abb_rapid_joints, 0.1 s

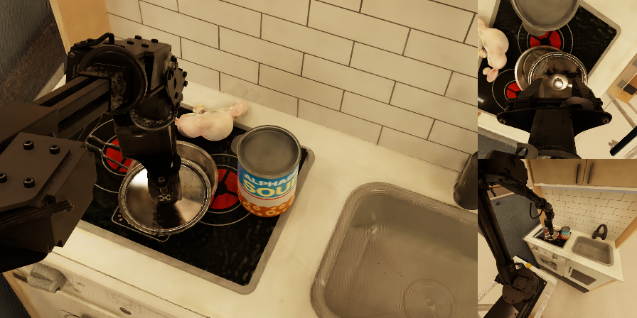R joints 13 21 15 4 53 -109, 319 79 73, 1 0 -100, -86 -51 -1, 39. Camera 21 -141 629, 51 24 -82, 42 -91 0
MoveAbsJ [13.4,21.1,15.1,3.9,53.4,-109.4], vmax, fine, tool0;
g_MoveTo 38.5;

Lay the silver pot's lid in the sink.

MoveAbsJ [13.3,21.9,16.5,4.1,52.3,-109.7], vmax, fine, tool0;
g_MoveTo 37.6;
